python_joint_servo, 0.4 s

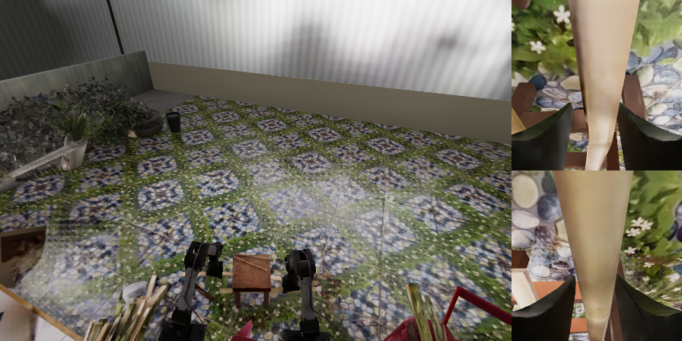R joints 10 129 64 -26 -1 95, 330 -213 136, -3 1 -100, -100 -8 2, 38. L joints -11 139 85 -37 -2 -106, 404 205 137, -1 4 -100, 100 8 -1, 43. Camera -566 -86 1649, 82 5 -57, 6 -100 0
right.servo_j([0.176, 2.251, 1.117, -0.458, -0.014, 1.666])
right.gripper.move(0.038)
left.servo_j([-0.185, 2.428, 1.486, -0.648, -0.035, -1.842])
left.gripper.move(0.043)

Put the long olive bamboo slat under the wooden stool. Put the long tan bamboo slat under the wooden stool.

right.servo_j([0.328, 2.326, 1.131, -0.388, -0.043, 1.834])
right.gripper.move(0.000)
left.servo_j([-0.286, 2.532, 1.588, -0.639, 0.005, -1.965])
left.gripper.move(0.000)
